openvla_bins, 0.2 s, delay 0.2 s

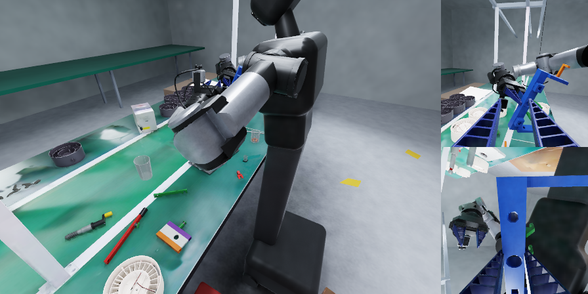R 61 -299 997, 5 74 -67, 94 19 28, 28. L -24 -277 830, 30 -75 59, 94 13 -32, 40. Camera 644, 0 -83 -56

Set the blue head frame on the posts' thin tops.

122 125 114 115 139 125 0 128 128 128 128 128 128 98
